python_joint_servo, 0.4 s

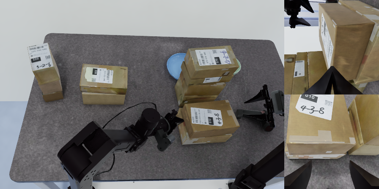R joints -38 105 83 -90 -44 -141, 284 -371 160, 21 71 -67, 96 -4 26, 53. L joints -49 96 38 42 22 95, 248 -82 143, 30 -92 -25, -10 22 -97, 0. Camera -116 189 911, 53 -14 -84, -8 -99 11
right.servo_j([-0.664, 1.831, 1.453, -1.576, -0.764, -2.464])
right.gripper.move(0.053)
left.servo_j([-0.861, 1.670, 0.672, 0.739, 0.378, 1.661])
left.gripper.move(0.000)

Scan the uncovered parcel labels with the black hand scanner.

right.servo_j([-0.662, 1.831, 1.466, -1.557, -0.727, -2.432])
right.gripper.move(0.072)
left.servo_j([-0.795, 1.605, 0.635, 0.710, 0.419, 1.675])
